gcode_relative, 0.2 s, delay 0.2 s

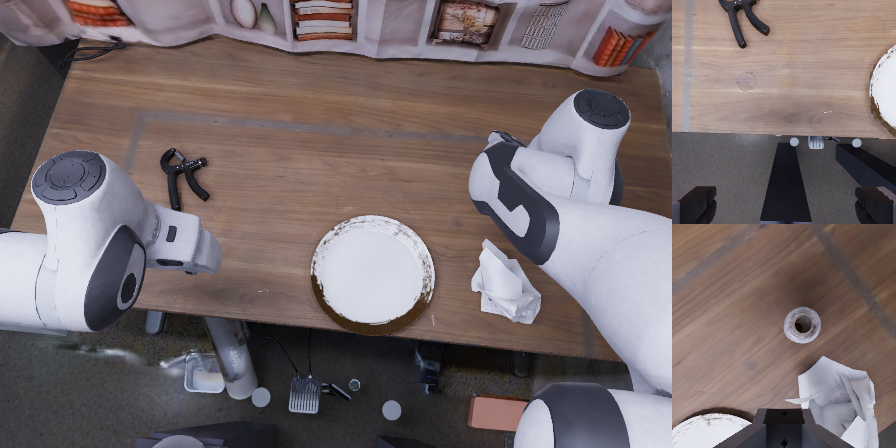R 524 -321 220, 0 0 -100, -60 -80 0, 0. L 322 254 307, -4 1 -100, 1 -100 -1, 78. Camera 147 -28 1020, 35 3 -94, 10 -100 0

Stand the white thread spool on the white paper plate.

T1 G91 G1 X6.7 Y-13.0 Z-23.2 A-0.2 B0.0 C-0.1 S73.8
